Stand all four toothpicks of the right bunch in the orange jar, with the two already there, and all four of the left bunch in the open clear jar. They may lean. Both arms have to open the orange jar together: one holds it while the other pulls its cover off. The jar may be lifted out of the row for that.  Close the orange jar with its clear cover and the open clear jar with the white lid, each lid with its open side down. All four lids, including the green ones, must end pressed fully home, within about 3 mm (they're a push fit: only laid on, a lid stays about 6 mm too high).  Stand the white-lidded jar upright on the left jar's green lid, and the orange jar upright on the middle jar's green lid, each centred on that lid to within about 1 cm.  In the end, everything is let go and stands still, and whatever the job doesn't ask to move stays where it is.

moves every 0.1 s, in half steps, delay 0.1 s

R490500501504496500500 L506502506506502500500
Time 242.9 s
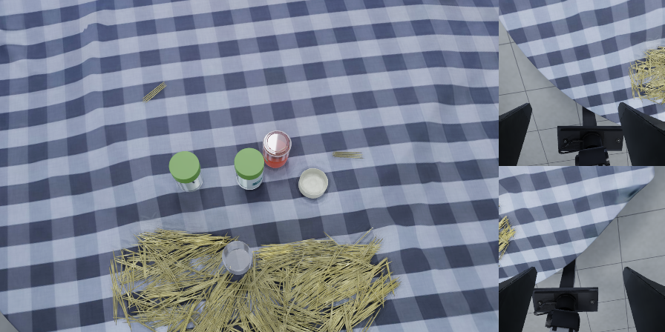C569 R611623274507588546600497491087 L402622290504588547600500492087

R478500502508490501500 L515502509510506497500
R453518513512478503500 L534520532518514495500
R425530523519464507500 L554532550523520490500
R396550535519448511500 L575558569525528486500
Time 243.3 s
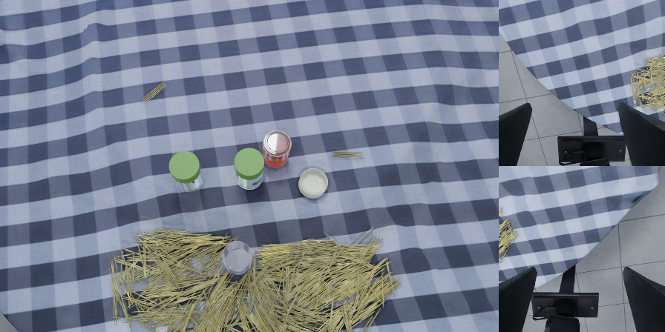C569 R607626277504587549600498496087 L404626295506585552599500488087

R379568542517440515500 L586578582523532484500
R369582547515434517500 L592584584523536482495
R365588545513432517500 L594582582523538480495
R363582542515430517495 L594586584523538482490
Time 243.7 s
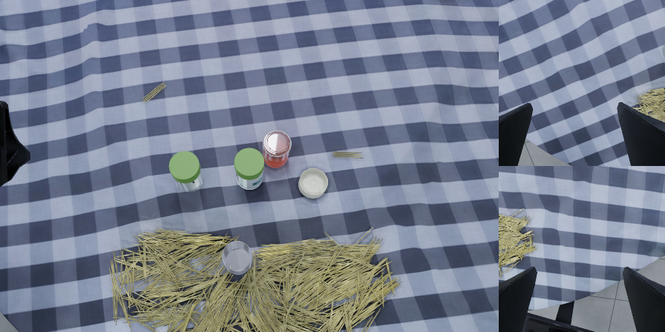C569 R589639287483581556597502525087 L416639312520574564596498473084

R363582542515428517495 L596594584521540483490
R362588540515428517490 L598596582521542485490
R362590538513426517491 L596594582521542485490
R366586533513428517494 L596592580521542485490
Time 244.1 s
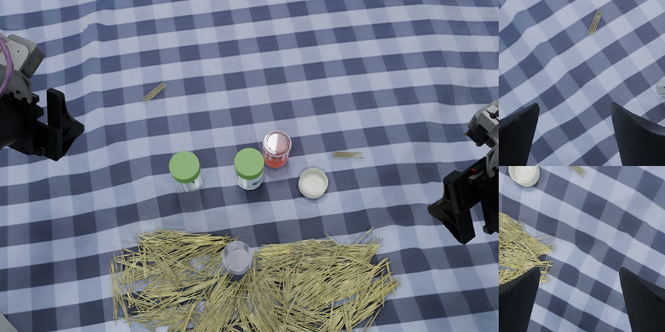C569 R568653297458572555581504558077 L430654330538560571590497456070

R368582533515428517500 L596592578521542485490
R381574524513434515500 L589586566519540487494
R393566517513440513500 L582578557517536489500
R411548514513450511500 L569558545515532489500
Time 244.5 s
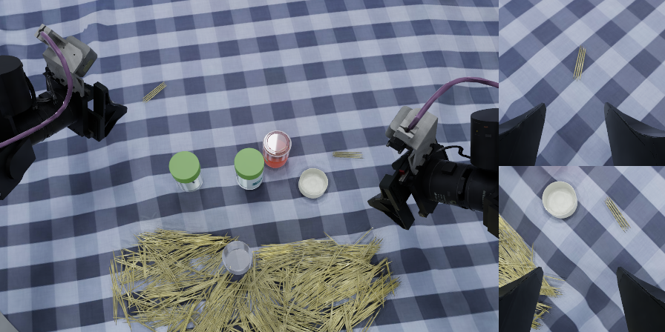C569 R549667305437565542558504582074 L442670345554546571580498440058

R425530515513456511500 L561538542515528491500
R443508516513466511500 L547506537516522493500
R455492519515474511500 L538486533516518493500
R467484514513482509500 L530474524514514495500
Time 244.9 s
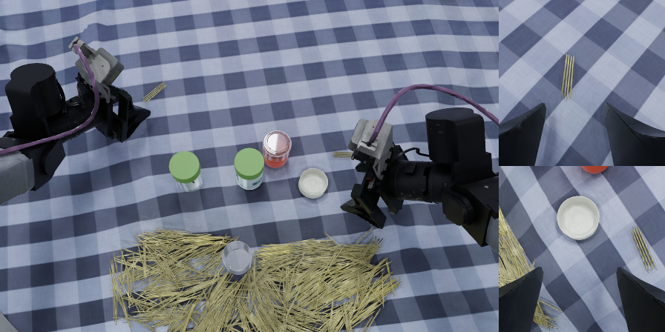C569 R540676306428562530542504591074 L449681350563541566574497432058

R475480510511488507500 L523474518512510497500
R478482507508490505500 L519476513510508497500
R480482507506492506500 L519476513510508497500
R482482507506492506500 L517476513508508497500
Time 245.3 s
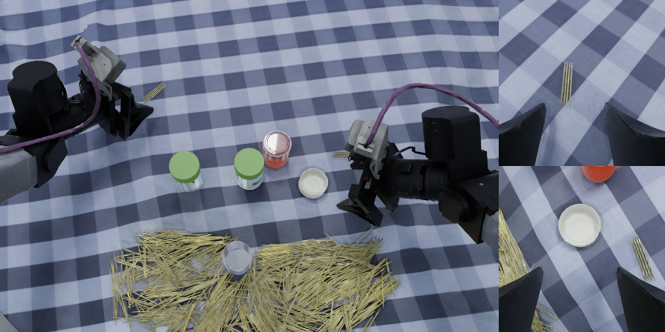C569 R539676307426561529539503592074 L450680351564540565572497431058

R482484507506494506500 L517478513508506497500
R486488505504494504500 L515482509506506500500
R492494503 L508490505
R496498502 L504496502
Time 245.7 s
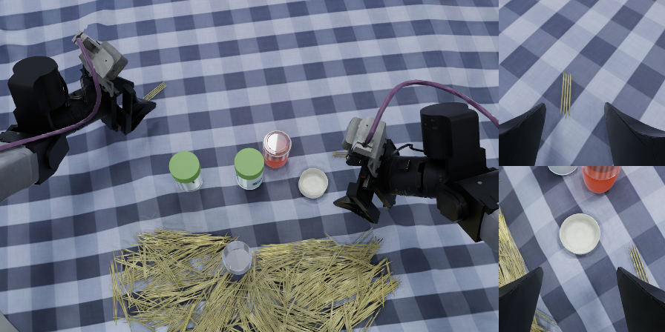C569 R537674308424558529536501593074 L452678353566537565570499429058

hold
L498504498
L498504500
hold
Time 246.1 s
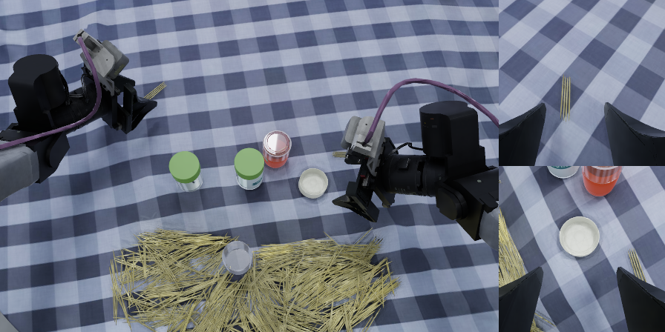C569 R537674308424558529535501594074 L452677353567537565569499428058

hold
hold
hold
R492504503 L494508504500500500495
R482508505 L489516509500502500495
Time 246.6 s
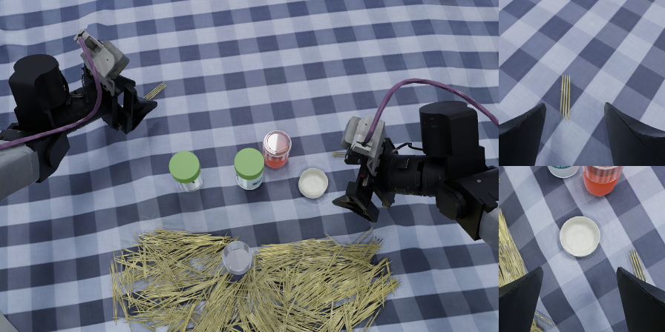C569 R536674308424558528535501594074 L452678353567537564569499428057

R465516512500498500500 L487532511500502500491
R453522521 L487538511502502500491
R461528521 L485540509502500498491
R475534516 L482538507502500498491
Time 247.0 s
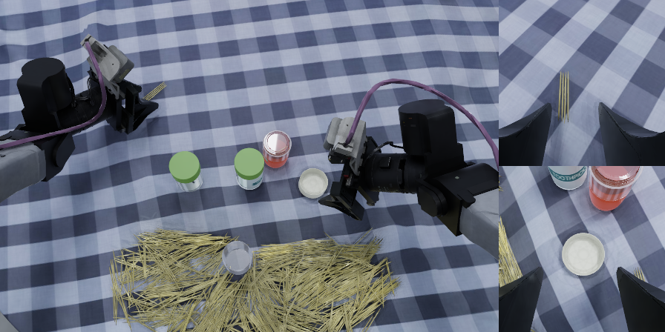C569 R530677309422557525531500595074 L453683354568537563568499427046

R487536515500508498500 L484532501500500500491
R493538513500508498500 L486530497498498500494
R497536508498508496500 L486520497
R500534502496508496500 L486520495
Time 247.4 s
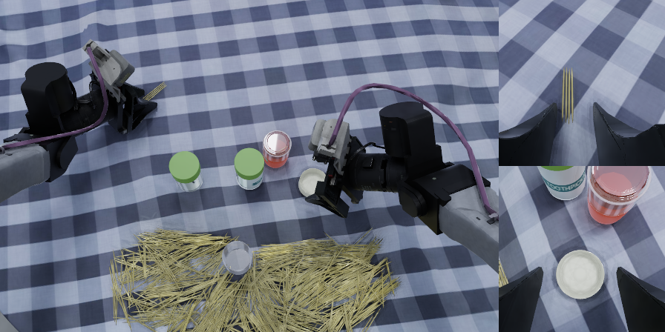C569 R526682311422556526531499595074 L453686355569536563567500426035

R504526502496506496500 L485520493
R508518499496506496500 L485520493
R508514499496506496500 L487518493
R508512499498506496500 L489518493
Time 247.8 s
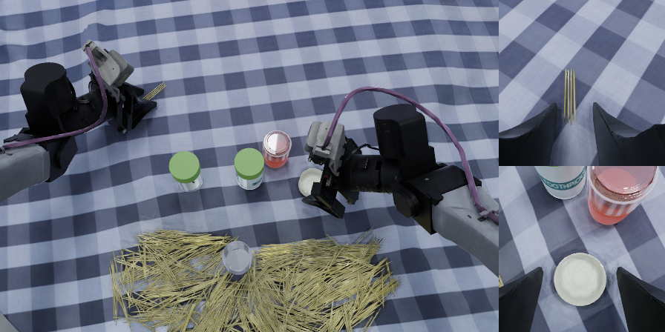C569 R525684312422557526531500595074 L452686355569535563567501426035

R508512501498506498495 L491518493494498500495
R508512501498506496495 L491518493494498500495
R508512499498506498491 L492518495494498502491
R508512497498504498491 L494518494494498502491
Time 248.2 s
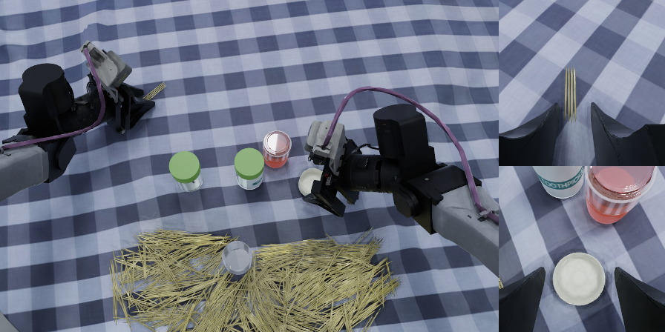C569 R525684312422557527532500595068 L452686355570534563567500426030

R506512496498504498491 L496516494494498502491
R506508496498502498491 L500516494494498502491
R504504498498500500491 L500514496496498500491
R502500498500500500491 L500512496496498502491
